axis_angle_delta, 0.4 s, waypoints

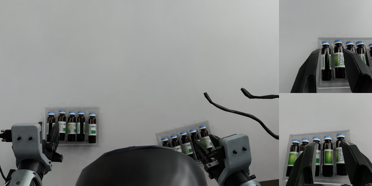R 120 -130 57, 71 31 -63, 18 -95 -27, 32. L 180 203 57, 76 -12 -64, -12 -99 4, 31. Camera 118 11 723, 18 -1 -98, -8 -100 0

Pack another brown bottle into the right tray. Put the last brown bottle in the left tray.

right position: 2.2 -1.7 0.3; rotation: -0.55 0.72 0.42 2.7; gripper: 4.0
left position: 1.6 2.5 0.5; rotation: -0.75 0.64 -0.18 4.6; gripper: 4.0
